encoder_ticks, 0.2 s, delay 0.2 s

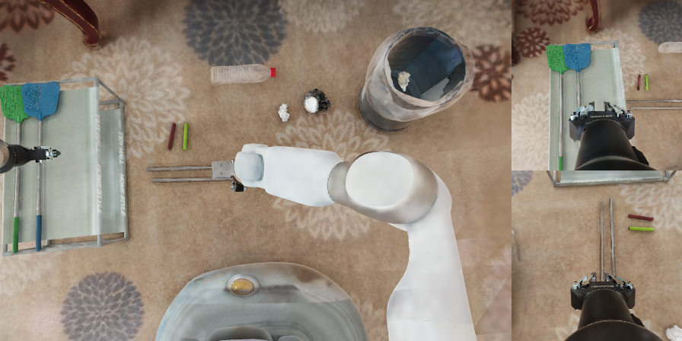R joints 14 84 -105 64 66 -20 -16, 426 25 59, 1 24 -97, 100 -1 0, 20. L joints -48 -26 117 -81 -119 30 -9, 492 478 250, 24 1 -97, 0 -100 -1, 24. Camera 309 -32 1063, 14 -2 -99, -4 -100 1
2203,3003,849,2771,2794,1820,1869,20,1508,1752,3383,1126,693,2384,1947,24

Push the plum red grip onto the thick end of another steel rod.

2153,3028,919,2697,2736,1796,1828,20,1516,1594,3372,1091,555,2384,1864,25
